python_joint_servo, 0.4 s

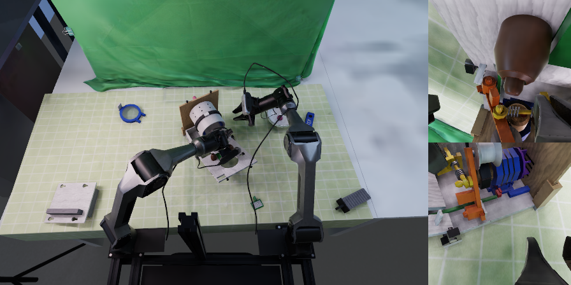R joints 1 141 -114 50 64 -115, 498 -105 57, 7 76 -65, 98 7 19, 28. L joints -53 121 -90 33 50 76, 369 -15 50, 49 5 -87, -51 83 -24, 6. Camera -136 -10 934, 49 0 -87, 1 -100 0
right.servo_j([0.017, 2.459, -1.982, 0.872, 1.125, -2.016])
right.gripper.move(0.028)
left.servo_j([-0.921, 2.105, -1.573, 0.582, 0.868, 1.333])
left.gripper.move(0.006)

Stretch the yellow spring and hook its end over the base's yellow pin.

right.gripper.move(0.027)
left.servo_j([-0.897, 2.055, -1.449, 0.602, 0.741, 1.295])
left.gripper.move(0.000)
